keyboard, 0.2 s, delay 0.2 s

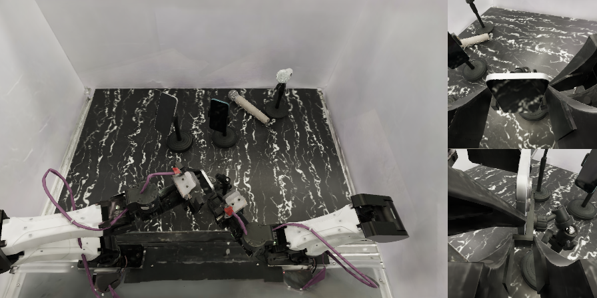R -13 746 303, -59 1 80, 80 -3 59, 25. L -42 690 328, 83 12 55, 53 17 -83, 71. Camera 939, 2 84 54, 100 -2 0

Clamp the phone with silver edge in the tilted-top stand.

R> x25 L> r1 x41
